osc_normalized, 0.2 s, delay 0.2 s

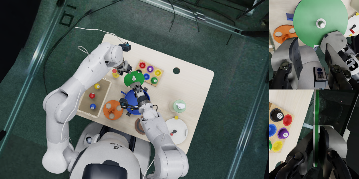R 463 32 242, 62 59 -52, 44 29 85, 6. L 506 93 305, -8 -34 -94, 13 -93 33, 34. Camera 334 -13 1535, 8 3 -100, 34 -94 0

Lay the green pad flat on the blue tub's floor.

[-0.008, 0.018, 0.006, -0.014, -0.027, 0.021, 1.00, 0.000, 0.000, 0.000, 0.000, 0.000, 0.000, 0.44]
